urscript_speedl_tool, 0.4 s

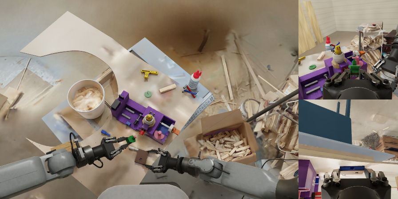R -6 1111 244, -84 48 27, -30 1 -95, 62. L -75 989 291, 82 37 44, 44 9 -89, 22. Camera 1113, 1 90 44, 100 -1 0

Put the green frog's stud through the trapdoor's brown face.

speedl(in_tool([-0.060, 0.002, -0.036, 0.01, 0.01, 0.07]), a=5) # right
rq_move(197) # right
speedl(in_tool([0.067, -0.060, 0.023, 0.27, 0.27, -0.59]), a=5) # left
rq_move(255) # left
